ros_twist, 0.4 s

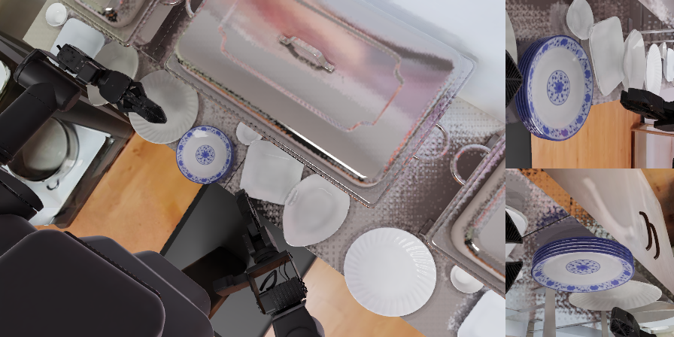R 183 17 79, 38 79 -48, 29 39 87, 17. L 221 301 72, -3 -90 -43, -100 4 0, 0. Camera 299 -114 862, -6 18 -98, 57 -80 -18

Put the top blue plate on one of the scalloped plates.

right_twist: {linear: {x: -0.017, y: 0.069, z: -0.018}, angular: {x: -0.19, y: -0.20, z: 0.30}}
right_gripper: {position: 0.017}
left_twist: {linear: {x: 0.001, y: 0.000, z: 0.000}, angular: {x: 0.00, y: 0.00, z: 0.00}}
left_gripper: {position: 0.000}
